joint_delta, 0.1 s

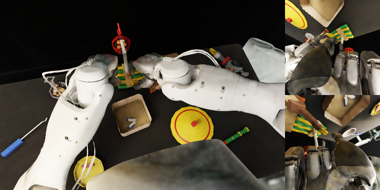R joints 88 -31 -7 84 -85 5 -27, 543 -9 135, 11 30 -95, -99 2 -10, 37, tips -57 -67 201, -53 -113 201, -28 -75 100, -8 -78 94, 10 -86 82. L joints 52 -18 51 89 -125 48 -33, 547 55 167, 7 -14 -99, 99 13 5, 14, tips -44 84 192, -43 105 192, -26 77 97, -6 80 93, 13 86 84. Camera 180 34 788, 41 -8 -91, -20 -98 0

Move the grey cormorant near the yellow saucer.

R526453512536515527508504i500501500r500500500 L500500500500500500500502t500500500i500500500
